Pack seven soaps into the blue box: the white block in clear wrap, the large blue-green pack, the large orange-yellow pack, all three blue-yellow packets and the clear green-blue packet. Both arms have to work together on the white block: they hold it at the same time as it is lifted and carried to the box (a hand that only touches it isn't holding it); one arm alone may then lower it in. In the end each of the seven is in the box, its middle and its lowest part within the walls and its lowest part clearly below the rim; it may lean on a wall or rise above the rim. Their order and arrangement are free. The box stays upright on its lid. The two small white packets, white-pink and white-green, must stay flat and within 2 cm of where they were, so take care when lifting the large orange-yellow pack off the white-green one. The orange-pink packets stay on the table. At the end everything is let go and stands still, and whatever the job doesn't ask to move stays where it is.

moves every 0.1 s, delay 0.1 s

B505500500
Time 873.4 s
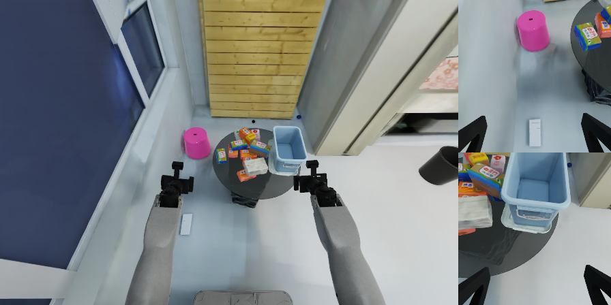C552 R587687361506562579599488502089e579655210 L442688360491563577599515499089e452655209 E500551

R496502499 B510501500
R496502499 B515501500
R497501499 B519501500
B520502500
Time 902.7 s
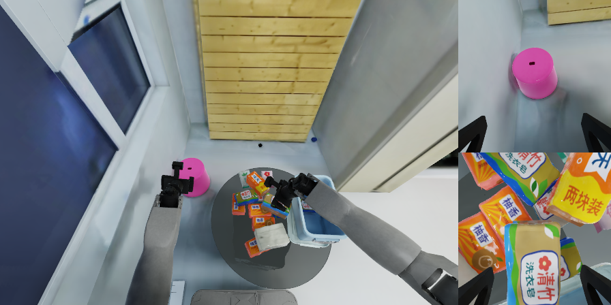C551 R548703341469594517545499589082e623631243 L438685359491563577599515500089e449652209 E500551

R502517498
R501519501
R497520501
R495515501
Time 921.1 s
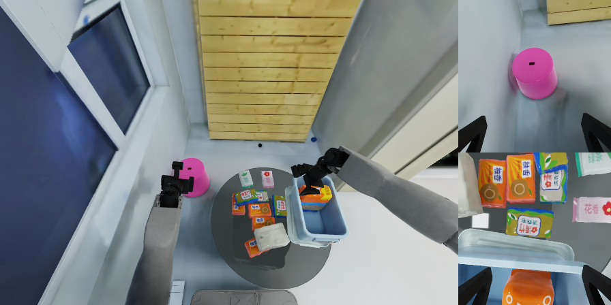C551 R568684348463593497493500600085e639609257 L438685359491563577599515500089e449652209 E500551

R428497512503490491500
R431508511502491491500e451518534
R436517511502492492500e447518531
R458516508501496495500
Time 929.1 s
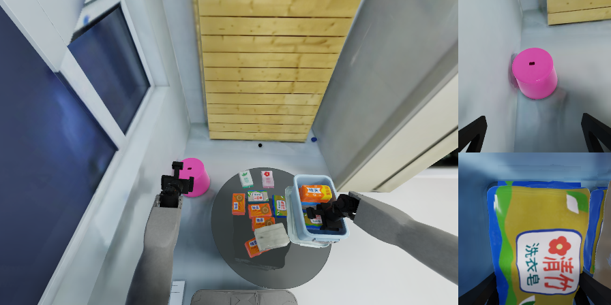C551 R599717318486599501504499600063e650609234 L438685359491563577599515500089e449652209 E500551

R498529498
R499519499
R500514500
R501510499500501499514
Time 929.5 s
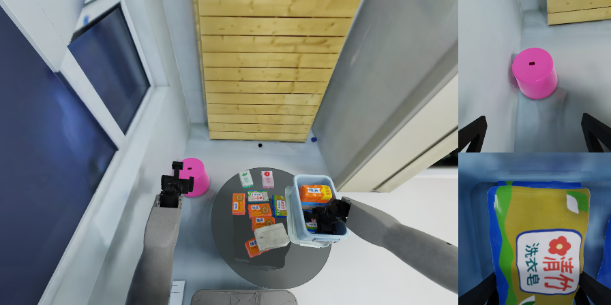C551 R598727318485599501504500600063e645614235 L438685359491563577599515500089e449652209 E500551

R501507499500501499512e496507498
R500504499499501500510
R500504497
R501504496
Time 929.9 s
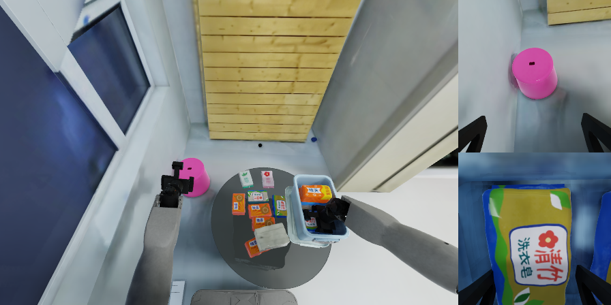C551 R598727321485599503505498600073e644616235 L438685359491563577599515500089e449652209 E500551

R502504496
R501504496
R501503497
R501503498
R500502499
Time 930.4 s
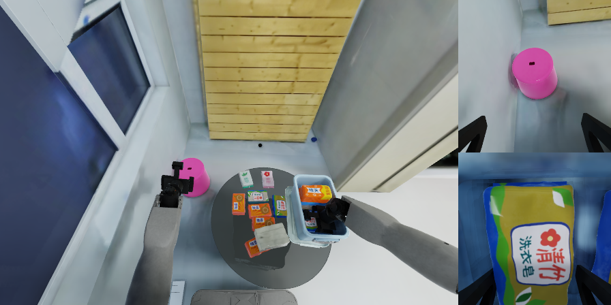C551 R598727320486599502505499600073e644616235 L438685359491563577599515500089e449652209 E500551

R500502499
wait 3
R500494500
R500488500
R499476500
R504468501
R504450501
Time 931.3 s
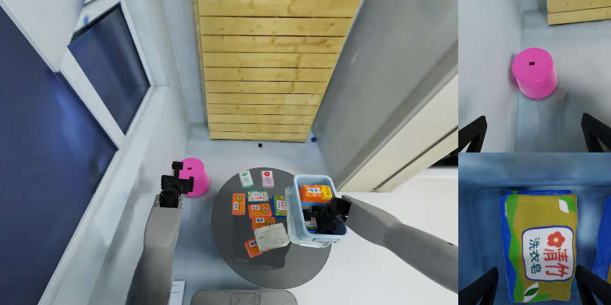C551 R597723319485599501504500600073e646613234 L438685359491563577599515500089e449652209 E500551

R504437502
R504430502
R506430505502499499500
R497442509
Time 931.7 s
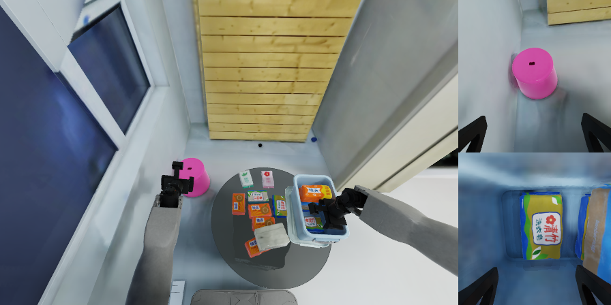C551 R597700318485599500504501600073e654603232 L438685359491563577599515500089e449652209 E500551

R488454513501499500500
R469472524501499502500
R454484531501498503500
R441496540502498504500
